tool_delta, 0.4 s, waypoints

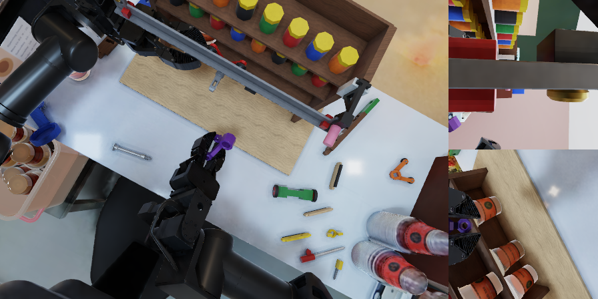R 36 655 75, 32 61 72, -67 -39 63, 19. L -2 542 232, 86 -25 -44, -45 1 -89, 27. Camera 840, 9 99 9, 100 -9 0

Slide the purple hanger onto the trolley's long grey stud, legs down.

R480552495494462467481 L500500500500500500473
